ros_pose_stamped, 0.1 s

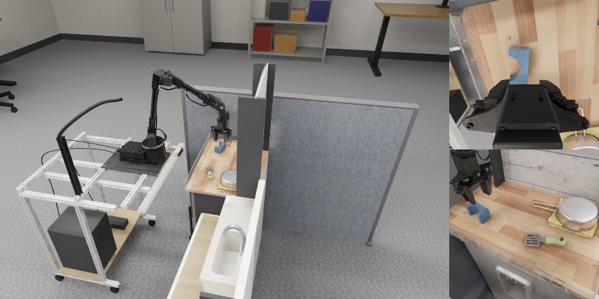R 266 132 71, 0 -1 -100, 99 -15 0, 38. Camera 586 -1053 821, -21 81 -55, 97 24 0
pose: {position: {x: 0.2656, y: 0.1316, z: 0.0706}, orientation: {x: 0.757, y: 0.654, z: -0.003, w: 0.002}}
gripper: {position: 0.0376}

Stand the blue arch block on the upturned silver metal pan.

pose: {position: {x: 0.2662, y: 0.1410, z: 0.0624}, orientation: {x: 0.765, y: 0.644, z: 0.001, w: 0.004}}
gripper: {position: 0.0400}
